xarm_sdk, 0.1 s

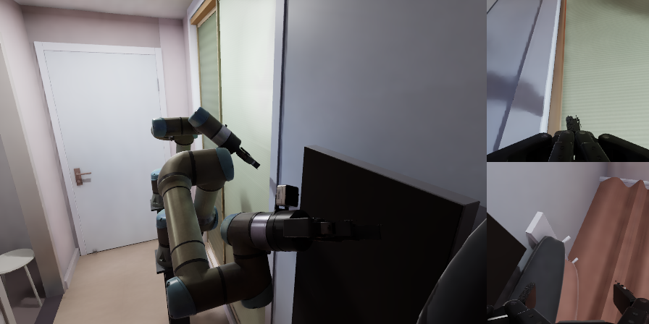R 232 -1103 1557, 38 -83 40, -89 -21 40, 87. L 350 -438 1449, 73 -13 -67, 17 99 0, 0. Camera -60 -1345 1765, 35 89 -29, 93 -36 0
right.set_servo_cartesian([231.6, -1103.3, 1556.8, 44.8, -55.3, 64.1])
right.set_gripper_position(846)
left.set_servo_cartesian([350.2, -438.5, 1448.9, 179.9, 48.1, 170.1])
left.set_gripper_position(0)

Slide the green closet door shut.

right.set_servo_cartesian([231.6, -1103.3, 1556.6, 44.8, -55.3, 64.1])
right.set_gripper_position(845)
left.set_servo_cartesian([316.6, -430.9, 1475.2, 180.4, 48.2, 170.4])
left.set_gripper_position(3)
